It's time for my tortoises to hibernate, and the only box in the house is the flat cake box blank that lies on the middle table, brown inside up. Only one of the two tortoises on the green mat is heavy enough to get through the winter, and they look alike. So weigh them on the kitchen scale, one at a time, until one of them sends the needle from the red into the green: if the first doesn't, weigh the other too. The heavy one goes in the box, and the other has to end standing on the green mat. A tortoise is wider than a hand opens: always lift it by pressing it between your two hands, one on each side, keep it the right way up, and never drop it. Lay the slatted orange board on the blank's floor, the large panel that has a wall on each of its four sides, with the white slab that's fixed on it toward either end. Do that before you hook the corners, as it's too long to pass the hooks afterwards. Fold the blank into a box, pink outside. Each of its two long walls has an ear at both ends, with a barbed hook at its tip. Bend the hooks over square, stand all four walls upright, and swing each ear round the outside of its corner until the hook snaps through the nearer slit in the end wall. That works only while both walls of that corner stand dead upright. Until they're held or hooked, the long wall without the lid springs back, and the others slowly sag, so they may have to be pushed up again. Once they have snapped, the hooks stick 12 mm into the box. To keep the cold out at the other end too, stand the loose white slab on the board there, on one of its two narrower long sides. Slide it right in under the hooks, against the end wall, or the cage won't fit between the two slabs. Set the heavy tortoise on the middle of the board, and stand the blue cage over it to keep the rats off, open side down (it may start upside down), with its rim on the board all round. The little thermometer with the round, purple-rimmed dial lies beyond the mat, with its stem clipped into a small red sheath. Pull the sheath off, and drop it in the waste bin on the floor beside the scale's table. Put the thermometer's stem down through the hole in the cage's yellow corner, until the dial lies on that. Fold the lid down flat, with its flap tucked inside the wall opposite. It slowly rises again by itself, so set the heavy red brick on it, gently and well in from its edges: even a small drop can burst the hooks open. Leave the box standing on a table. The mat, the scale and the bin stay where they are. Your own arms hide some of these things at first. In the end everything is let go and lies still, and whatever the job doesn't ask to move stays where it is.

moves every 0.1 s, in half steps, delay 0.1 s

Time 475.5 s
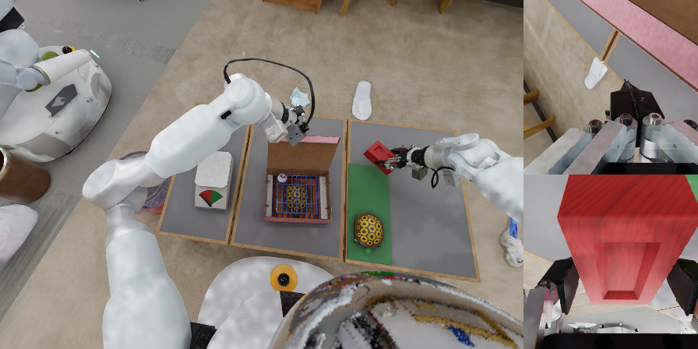C569 R609711345465585539426501433062e645598241 L536671356559577527429564471000e416637290

R458480464500464502490 L501548492495500509500
R462482465498466500490 L494534458
R465482469498468500490 L496510432
R472486478500476500490 L497494438e472488486
R474488478500478500490 L498496434e472486488
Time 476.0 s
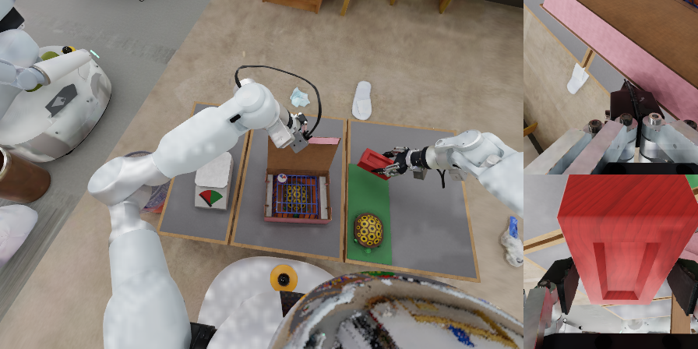C569 R601706337455585527450501413062e645596240 L535676349554581524426559468000e417637291

R471488472498474500490 L497500426
R470490474498476502490 L498500421
R470488476498476502490 L498510421
R469488470498472500490 L498516419
R472488474498476500490 L497520426
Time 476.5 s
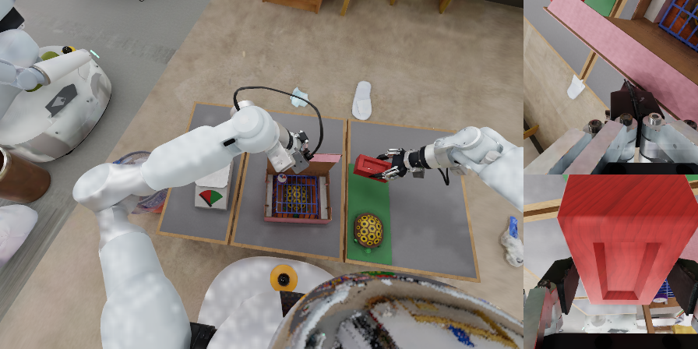C569 R595702331450585516470500404062e644594241 L535675334554580525426559468000e411635288

R472488478500478500490 L497528426
R472490476500476500490 L497536426e479504481
R472490476498478500490 L495538428e481504483
R477494483498484500490 L494544432
R484496486498488500490e499506504 L496552432
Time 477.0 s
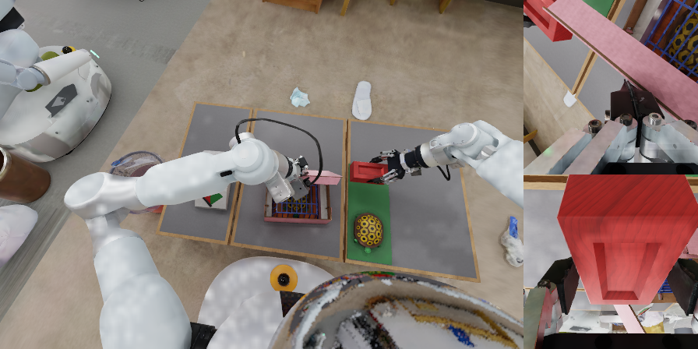C569 R589699326448585506490501400062e643592243 L534681318554580525426560469000e407637283

R486498488498490500490e500508502 L496550436
R489500492 L495554442
R493502493 L496560444
R495504495 L494560448
R497504494 L493564455
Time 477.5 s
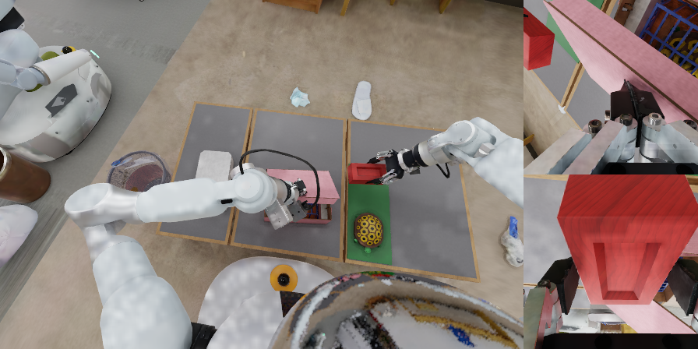C569 R587698324448585503496501400062e643593244 L534692306554580525426560469000e404642278

R497504494 L494570458
R497504494 L494568460
R497502496 L493566469
L494568475
L493564479
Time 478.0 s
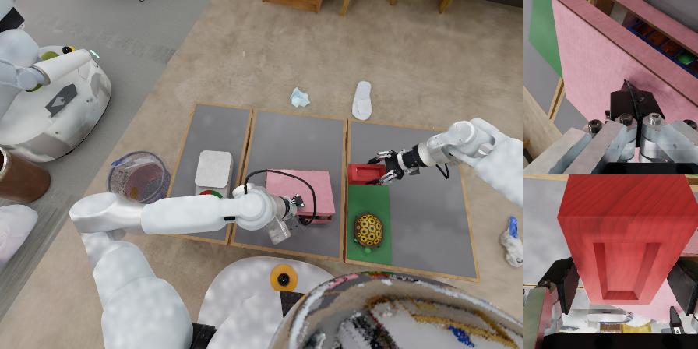C569 R587699324448585502496500400062e643593244 L534706299555580525426560469000e403646274

L492554485
L492542489
L493536491e502516488
L495524493e500514490
L493516493
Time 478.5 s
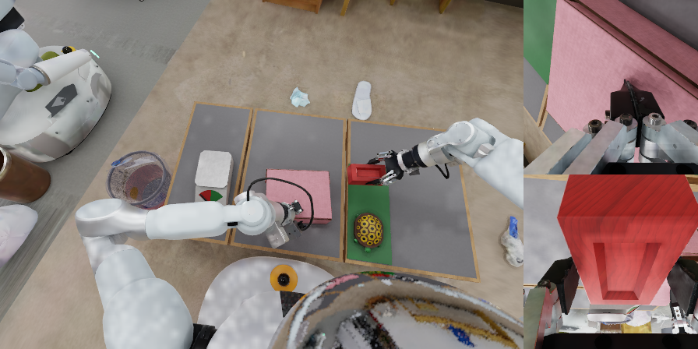C569 R587699324448585502496500400062e643593244 L534715298555580525426560469000e403649271

L495510493
L495510493
L495510495
L495510495
L493486495
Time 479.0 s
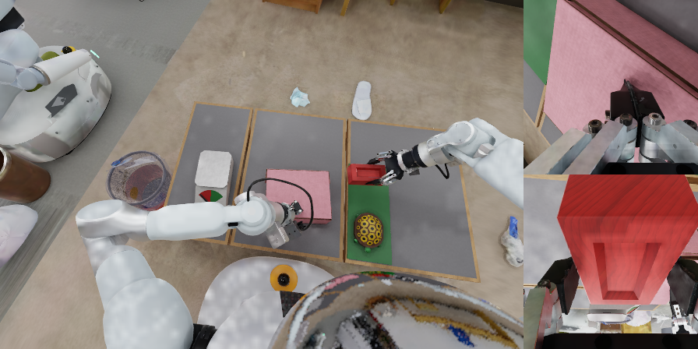C569 R587699324448585502496500400062e643593244 L534715298554580524426560469000e403650271

L493462497
L480442515
L464436530
L458444533
L458448533
